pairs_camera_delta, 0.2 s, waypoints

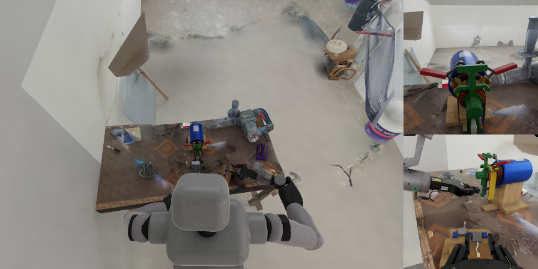R 182 200 1276, -92 -21 34, 36 -80 47, 28. L -23 144 1322, 3 -69 73, 100 0 -4, 18. Camera 1292, -3 -52 -85

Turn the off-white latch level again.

R: position x=+0 y=+0 z=+1 rotation rx=+0.0 ry=+0.0 rz=+0.1 grip=-1 | L: position x=+1 y=-12 z=+9 rotation rx=+0.3 ry=-0.1 rz=-0.2 grip=-8
